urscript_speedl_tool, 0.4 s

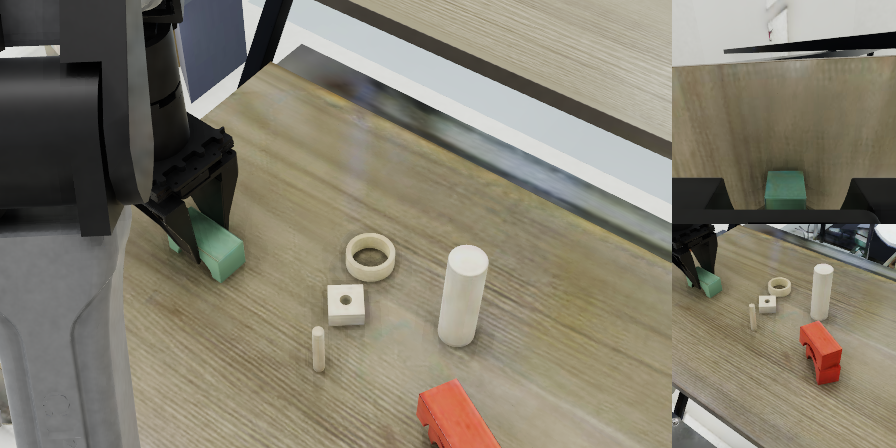R -107 588 488, 1 100 -2, 64 1 76, 27. Camera 610, 0 76 65, 100 0 0

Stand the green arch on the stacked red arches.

speedl(in_tool([-0.049, -0.001, -0.118, -0.01, 0.01, 0.07]), a=5)
rq_move(201)
